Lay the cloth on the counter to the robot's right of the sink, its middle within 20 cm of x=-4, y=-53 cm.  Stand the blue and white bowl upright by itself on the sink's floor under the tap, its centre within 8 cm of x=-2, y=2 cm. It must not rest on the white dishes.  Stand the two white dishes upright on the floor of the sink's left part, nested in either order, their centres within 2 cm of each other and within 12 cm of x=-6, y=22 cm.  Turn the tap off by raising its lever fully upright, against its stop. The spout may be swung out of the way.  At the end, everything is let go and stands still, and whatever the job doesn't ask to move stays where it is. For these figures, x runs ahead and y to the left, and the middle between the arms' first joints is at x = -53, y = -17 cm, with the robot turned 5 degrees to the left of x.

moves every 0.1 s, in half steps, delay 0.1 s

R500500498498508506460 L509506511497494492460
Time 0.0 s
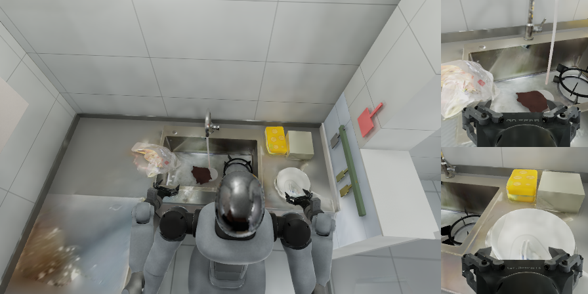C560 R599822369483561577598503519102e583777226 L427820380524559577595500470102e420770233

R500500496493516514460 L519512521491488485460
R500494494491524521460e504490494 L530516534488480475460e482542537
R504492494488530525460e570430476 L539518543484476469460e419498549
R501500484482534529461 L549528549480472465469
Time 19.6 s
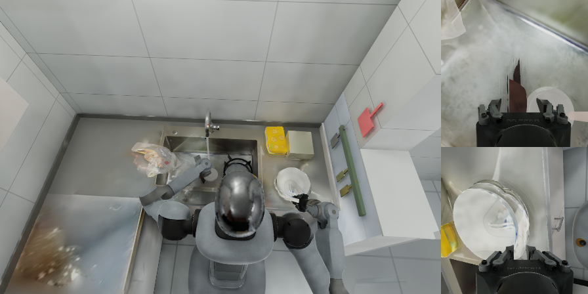C560 R597823355481586547480544412022e604769230 L460892423486595528588500547067e410793339

L498522496
L496516496
L498508498
L498504496
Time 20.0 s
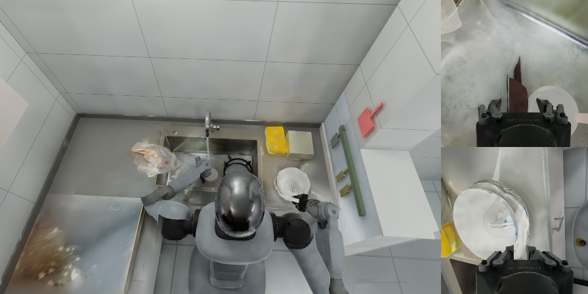C560 R597823355481586547480544412022e604769230 L460896423485595528588500547067e411794339

L500502496
L500502496
hold
hold
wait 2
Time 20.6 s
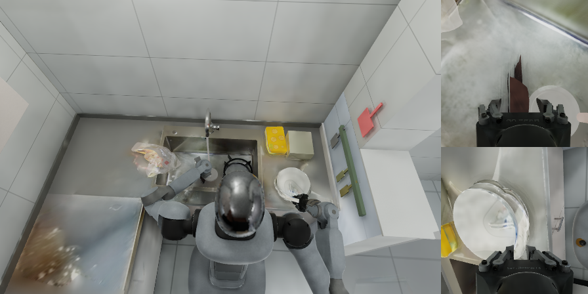C560 R597823355481586547480544412022e604769230 L460896423485595528588500547067e411794339

hold
L500500500500500500460
L498498500500500500460
L498498500500500500460
L498500500500500500463
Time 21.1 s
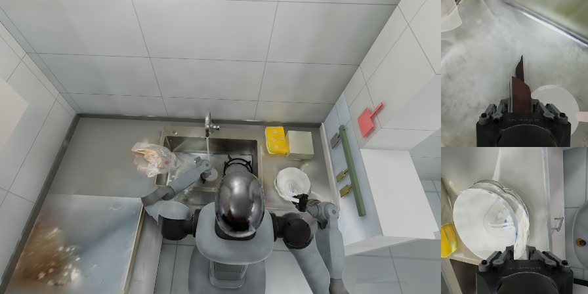C560 R597823355481586547480544412022e604769230 L460896423486595528588500547037e411794339

L496500500500500500465
L496500500500500500466
L498500502500500500466
hold
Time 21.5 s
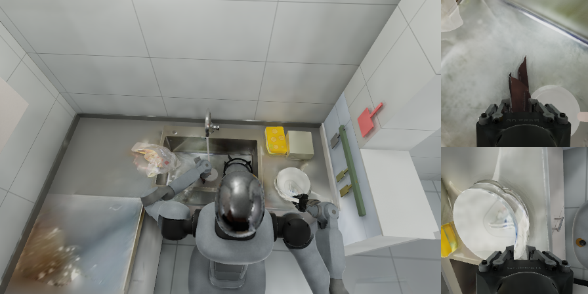C560 R597823355481586547480544412022e604769230 L460896423485595528588500547034e411794339

hold
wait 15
L500488498
L500476496
L498458496
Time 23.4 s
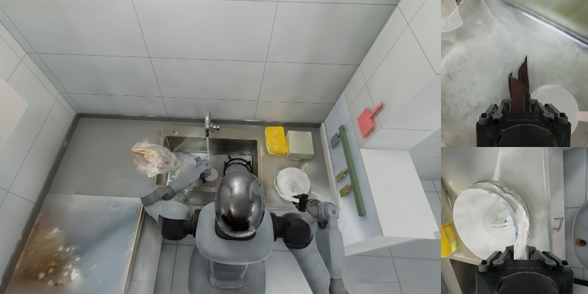C560 R597823355481586547480544412022e604769230 L460895423486595527588500547033e410794339

L498446496
L502432496502502500490
L504422494502506500490
L509410491504512500490
